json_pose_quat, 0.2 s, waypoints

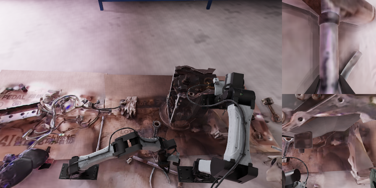R 280 -373 467, 45 1 -89, 1 -100 0, 98. L 43 -189 19, -62 -32 -72, -79 25 56, 19. Camera -131 -46 1134, 57 3 -82, 3 -100 -2
{"right": {"position": [0.280, -0.373, 0.467], "rotation": [0.002, -0.973, -0.005, -0.231], "gripper": 0.098}, "left": {"position": [0.043, -0.189, 0.019], "rotation": [0.364, 0.604, -0.704, -0.088], "gripper": 0.019}}

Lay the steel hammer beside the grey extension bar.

{"left": {"position": [0.044, -0.191, 0.028], "rotation": [0.369, 0.600, -0.704, -0.085], "gripper": 0.000}}
